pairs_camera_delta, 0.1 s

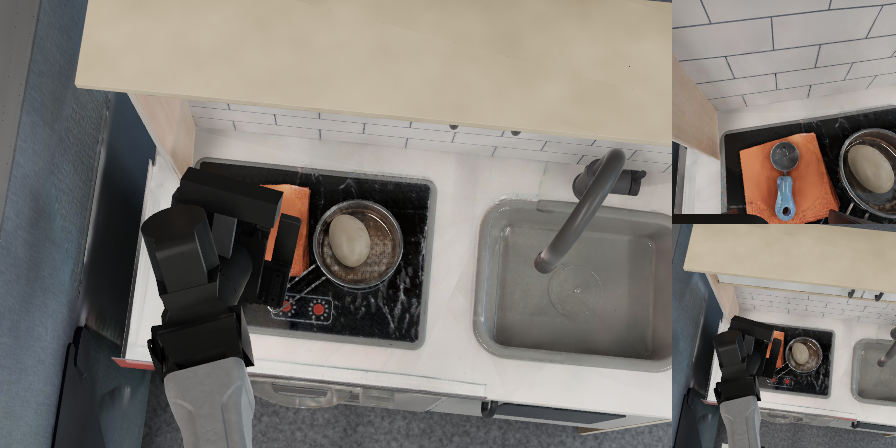R -99 27 1152, 19 -51 84, 96 26 -6, 74. Camera 1217, 0 -22 -98

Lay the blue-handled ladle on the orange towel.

done
